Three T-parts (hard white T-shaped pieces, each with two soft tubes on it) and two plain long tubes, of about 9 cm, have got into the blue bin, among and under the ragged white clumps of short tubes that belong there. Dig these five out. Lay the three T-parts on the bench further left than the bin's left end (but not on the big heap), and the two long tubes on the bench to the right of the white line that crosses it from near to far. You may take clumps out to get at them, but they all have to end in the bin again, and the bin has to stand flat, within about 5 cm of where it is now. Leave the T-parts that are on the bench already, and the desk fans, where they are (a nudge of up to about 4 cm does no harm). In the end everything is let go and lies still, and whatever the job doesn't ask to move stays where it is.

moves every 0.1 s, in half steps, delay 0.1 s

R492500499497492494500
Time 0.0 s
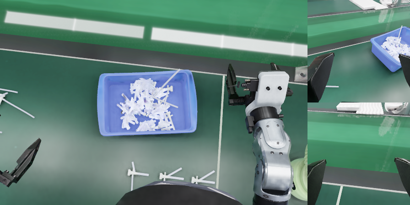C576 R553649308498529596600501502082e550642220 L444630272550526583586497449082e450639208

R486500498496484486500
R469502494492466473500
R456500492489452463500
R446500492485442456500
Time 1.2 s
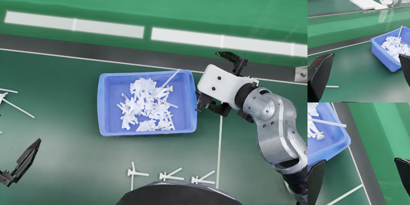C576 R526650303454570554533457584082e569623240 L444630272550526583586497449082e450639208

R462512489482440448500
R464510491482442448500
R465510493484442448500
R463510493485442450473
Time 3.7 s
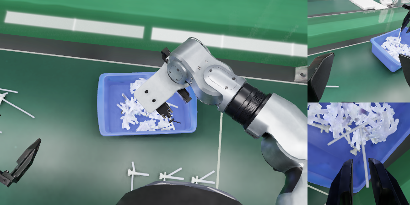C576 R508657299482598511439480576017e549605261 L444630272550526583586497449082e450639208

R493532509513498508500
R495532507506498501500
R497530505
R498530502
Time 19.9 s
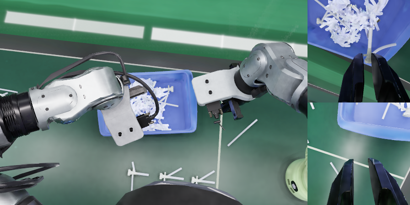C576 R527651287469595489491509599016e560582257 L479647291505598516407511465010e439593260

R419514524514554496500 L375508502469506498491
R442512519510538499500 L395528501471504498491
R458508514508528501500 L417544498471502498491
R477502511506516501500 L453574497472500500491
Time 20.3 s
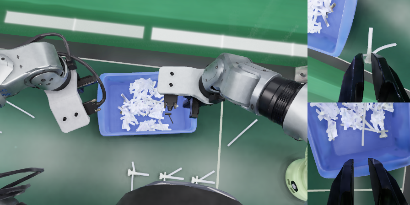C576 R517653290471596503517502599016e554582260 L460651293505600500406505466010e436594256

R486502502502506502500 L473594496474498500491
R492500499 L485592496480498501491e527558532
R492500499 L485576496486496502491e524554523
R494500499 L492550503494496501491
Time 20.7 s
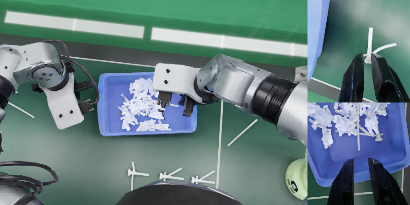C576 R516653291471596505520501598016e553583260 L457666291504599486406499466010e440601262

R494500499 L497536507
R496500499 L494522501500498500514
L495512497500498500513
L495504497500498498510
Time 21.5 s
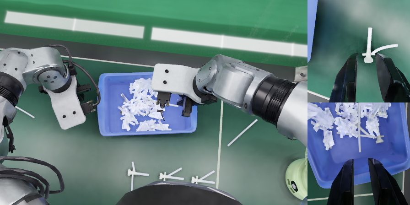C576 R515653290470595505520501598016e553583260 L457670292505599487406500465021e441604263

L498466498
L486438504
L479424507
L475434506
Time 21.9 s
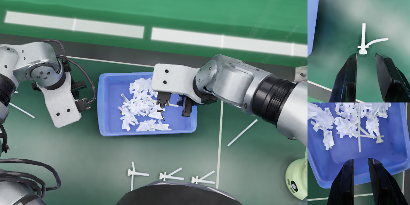C576 R515653290470595505520501598016e553583260 L454662293504599487406499465021e440601262

L476452502
L488476500
L494488501
hold
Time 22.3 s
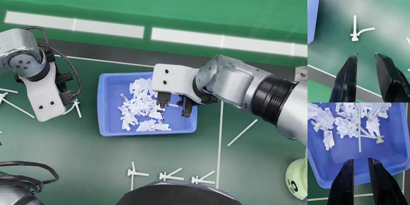C576 R515653290470595505520501598016e553583260 L451656293504599486406499465021e440599261

hold
L504498499
L504498501
L504498499
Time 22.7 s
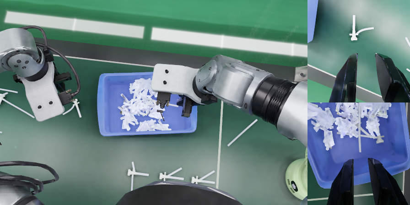C576 R515653290470595505520501598016e553583260 L451656293505599486406500465021e440599261

hold
hold
hold
hold
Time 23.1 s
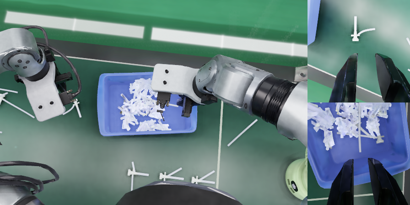C576 R515653290470595505520501598016e552583260 L451656293505599486406500465021e440599261

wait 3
R494518503
R490536503
R489550508
R492552513
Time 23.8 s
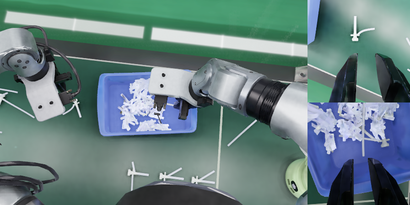C576 R513659290469595504519503598016e551587261 L451655293505599486406500465021e440599261

R494550511
R494544513
R498534512
R499528510
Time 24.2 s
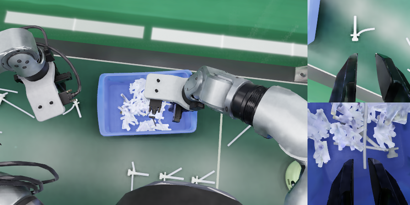C576 R511667290469595504519503598016e548593263 L451655293505599486406500465021e440599261

R505524507
R505522503
R507514503
R505506503
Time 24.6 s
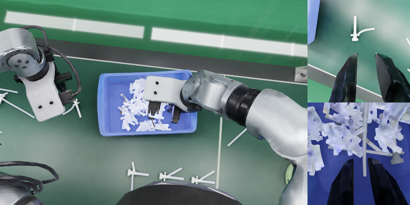C576 R511670291469595505520502598016e547596263 L451655293505599486406500465021e440599261

R506506501
R506506501
R506506501499500496485
R506506501499500496485
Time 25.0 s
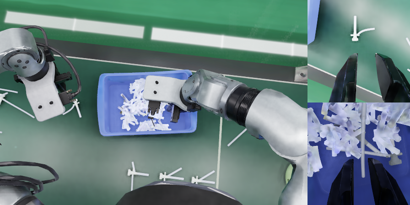C576 R510670291469595505519501598007e547596263 L451655293505599486406500465021e440599261

R506506497499500496494
R508506499
R508506499
R508506499
R508506499
R508504499
R508504499
R508506499
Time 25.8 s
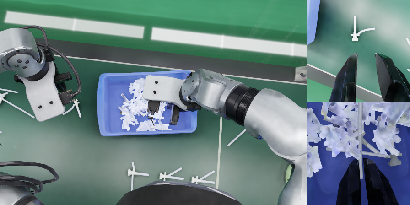C576 R510670291469595505519501598004e547596263 L451655293505599486406500465021e440599261

R508506499
R508506499
R508506499
R508506499
R508488499
R508472499
R504444497 L514492502500490500500
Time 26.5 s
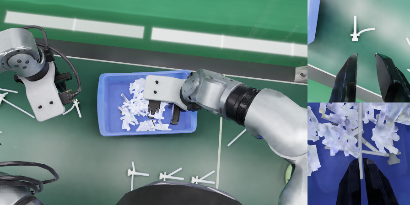C576 R512669291471596506519500598004e548594263 L451655293505599486406500465021e439598261

R498422498 L529484504502480498500
R510412497 L565476505503458492500
R525412492496502501497 L594474504504442487500
R570442494495502497497 L622484504504428485500
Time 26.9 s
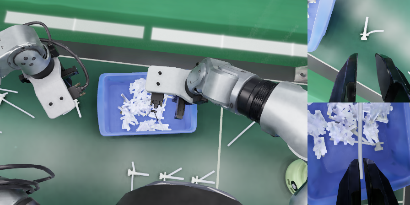C576 R515655292472596507520499598004e552585261 L459652294510599490416504447021e438596260

R604470495495500495497 L634496506504422485500
R639494498497498492497 L639502510506418485500
R650500500497496492497e581508460 L639500512508416485500
R652504500497494492497e575518459 L631500513508416487500
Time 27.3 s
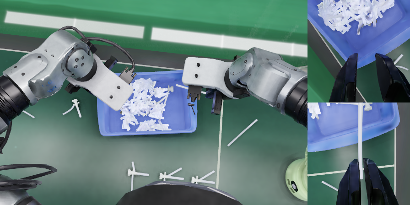C576 R536652292474597505522501597004e563582255 L483652295522598500449512415021e443596263

R651500506499494492497 L627498514508416487500
R625498512503494493497 L605502513506424489500
R610506508501496492497 L585504514507432491500
R574534505501498494497 L555508514505448493495
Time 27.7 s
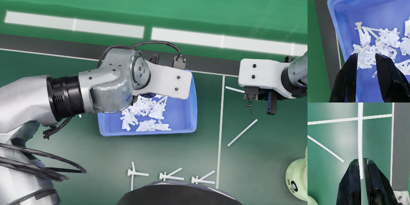C576 R559654292478598503520502598004e571586251 L505653296525596514490517402021e456601271

R550556507501500494497 L539502515505462495495
R523566507 L516498514506478497500
R511562508503500495497 L509494509504492497500
R507548509 L503494508
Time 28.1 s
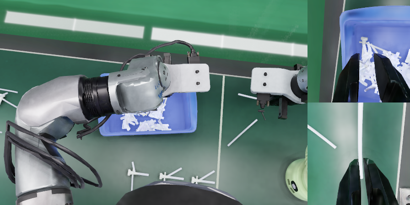C576 R565666291481598501520503598004e571593252 L509654297523595519506518402017e463606273

R505536509 L505496505
R505516509504502499514 L507496503
R503502508504500499513 L507496503
R503494506502500500510 L505496503
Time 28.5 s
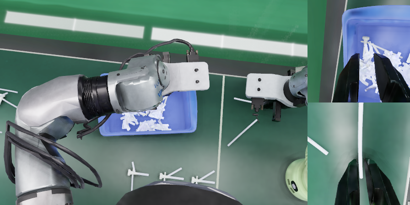C576 R565671292482598502519502598015e570598253 L509654298524595519506518402017e463606273

R503496504 L504496501
R503496504 L504498501
R503496504
R500496502
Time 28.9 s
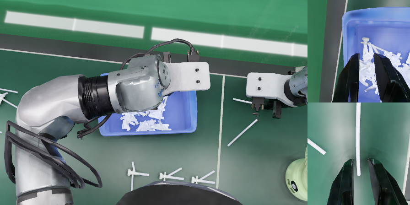C576 R565671292482598503519501598016e570597253 L510654297524595519506518402017e463606273

R502480500
R502462502
R510440497
R515430492
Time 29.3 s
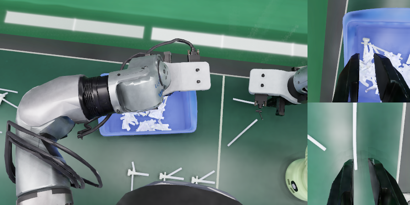C576 R566664293482598504519500598016e571594252 L510654298524595519506518402017e463606273

R517440489
R511458490e515480482
R507480491e510496488 Le498488500
R502488500 Le498488500
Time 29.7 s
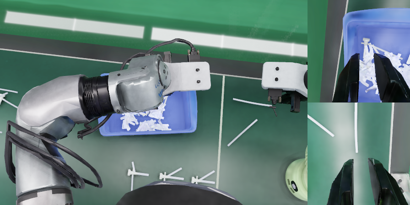C576 R569656292482598503520501598016e573589249 L510653299525595521506520402017e463606273

R498498500 L497502494
L495504497
L496502499
hold
